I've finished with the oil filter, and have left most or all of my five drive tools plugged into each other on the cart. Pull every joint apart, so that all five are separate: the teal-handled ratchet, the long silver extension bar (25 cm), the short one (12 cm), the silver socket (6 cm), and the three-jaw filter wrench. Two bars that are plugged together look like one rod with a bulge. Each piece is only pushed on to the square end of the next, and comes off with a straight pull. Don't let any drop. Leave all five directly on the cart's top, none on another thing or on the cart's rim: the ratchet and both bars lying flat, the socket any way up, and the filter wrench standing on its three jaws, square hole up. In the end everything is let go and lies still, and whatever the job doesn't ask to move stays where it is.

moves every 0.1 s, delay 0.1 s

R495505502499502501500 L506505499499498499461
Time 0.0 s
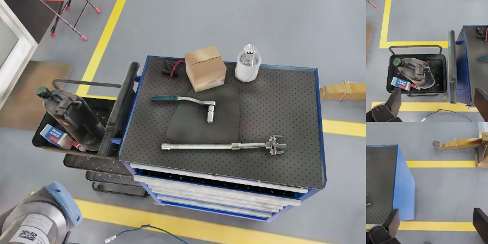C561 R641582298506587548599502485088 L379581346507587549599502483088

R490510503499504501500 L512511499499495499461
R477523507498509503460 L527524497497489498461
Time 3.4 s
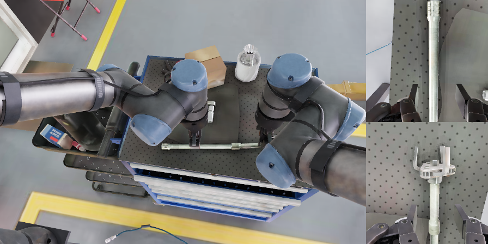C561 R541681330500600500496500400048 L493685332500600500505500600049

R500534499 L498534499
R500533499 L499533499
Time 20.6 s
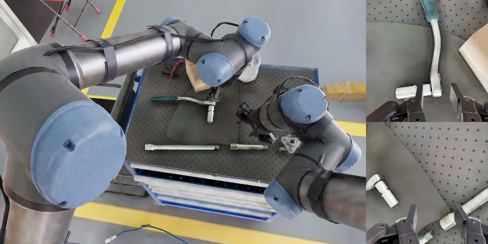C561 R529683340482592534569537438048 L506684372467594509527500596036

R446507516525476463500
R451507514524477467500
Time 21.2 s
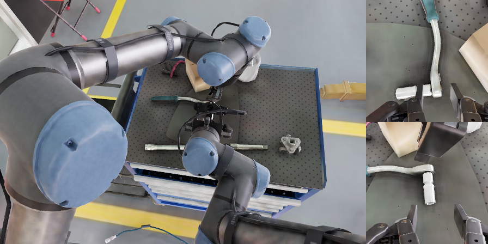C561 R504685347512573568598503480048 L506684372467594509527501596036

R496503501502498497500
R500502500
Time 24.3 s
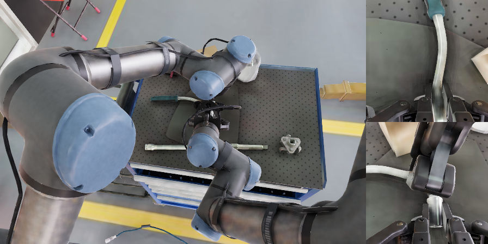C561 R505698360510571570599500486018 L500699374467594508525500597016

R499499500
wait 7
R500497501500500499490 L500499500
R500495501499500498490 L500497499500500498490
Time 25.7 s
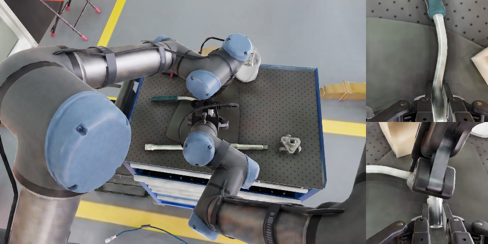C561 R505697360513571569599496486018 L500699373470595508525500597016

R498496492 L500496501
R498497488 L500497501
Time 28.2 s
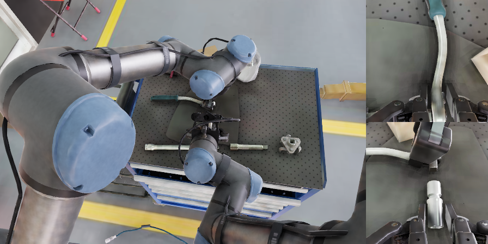C561 R503698350511571570599499485033 L500699374467594508525500597033

R500500500500500500509 L499500499500500500510
hold
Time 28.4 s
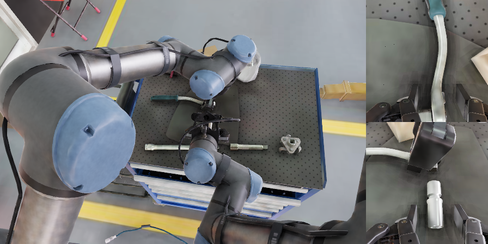C561 R503698350511571570599499485048 L500699374467594508525500597049

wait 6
R500496499 L501496500
R499491497 L502491500
R501479493 L502478500
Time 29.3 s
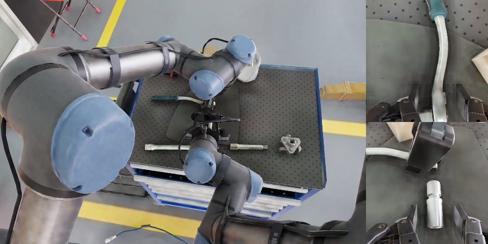C561 R504698350511571570599499485048 L500699373467594508525500597049

R502470490 L501469500
R510458488 L493457502
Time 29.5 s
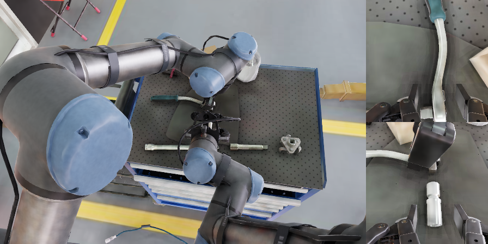C561 R504694348511571570599499485048 L500695373467594508525501597049

R516452488 L486452503
R524451491 L477450505
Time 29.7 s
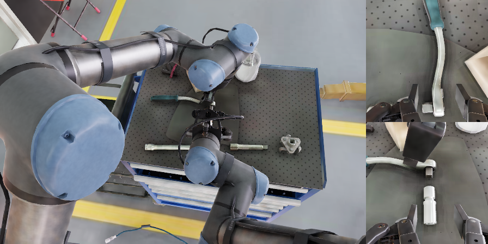C561 R505689347511571570599499485048 L500689373467594508525500597049

R527455493 L473456505
R522468496 L477468504
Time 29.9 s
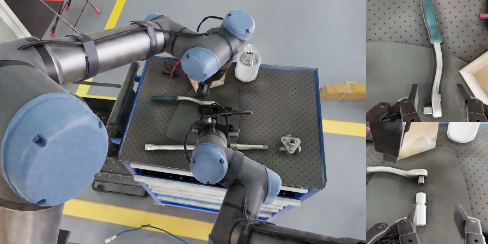C561 R509680345511571570599499485048 L496680374467594508525500597049

R516477498 L484478503
R507490500 L493491501
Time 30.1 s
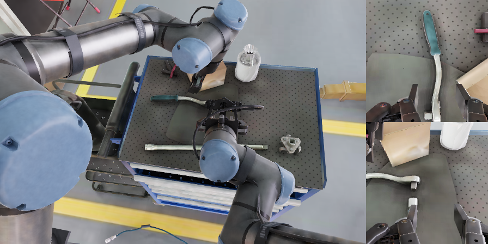C561 R514672344511571570599500485048 L491672375467594508525500597049

R504495500 L496497501
hold
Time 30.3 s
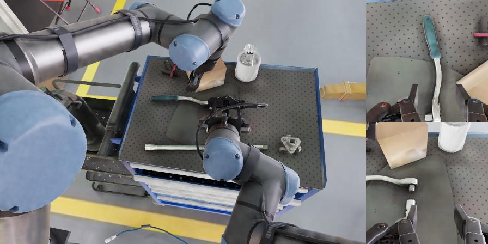C561 R515670344511571570599500485048 L490670375467594508525500597049

hold
hold
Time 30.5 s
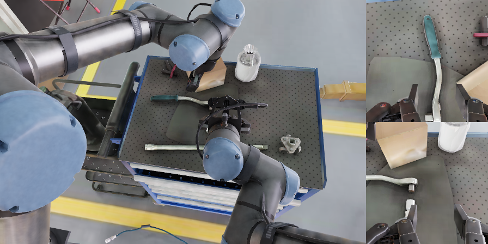C561 R515670343511571570599499485048 L489670375467594508525500597049

hold
hold
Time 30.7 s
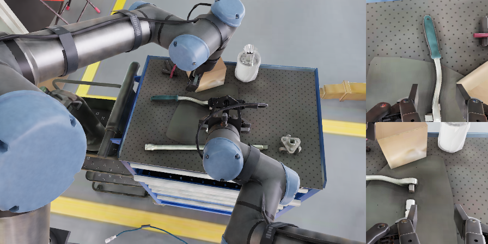C561 R515670343511571570599499485048 L489670375467594508525500597049

hold
hold
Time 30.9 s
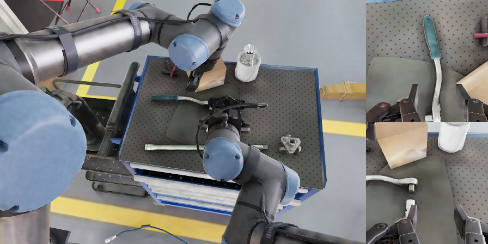C561 R515670343511571570599500485048 L489670375467594508525500597049

hold
hold
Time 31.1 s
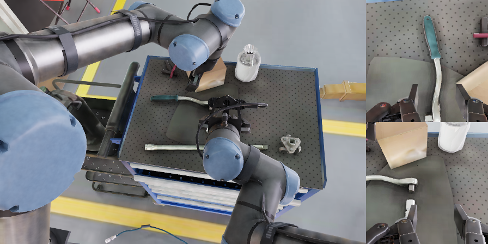C561 R515670343511571570599500485048 L489670375467594508525500597049

hold
hold
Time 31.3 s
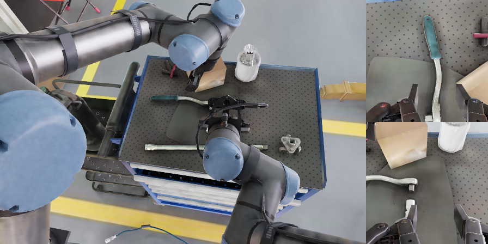C561 R515670343511571570599500485048 L489670375467594508525500597049

hold
hold
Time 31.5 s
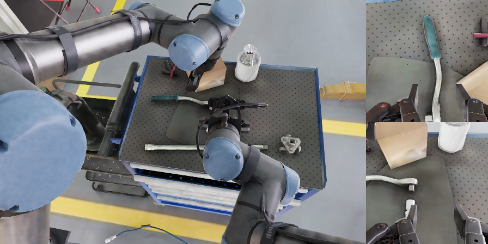C561 R515670343511571570599500485048 L489670375467594508525500597049

done
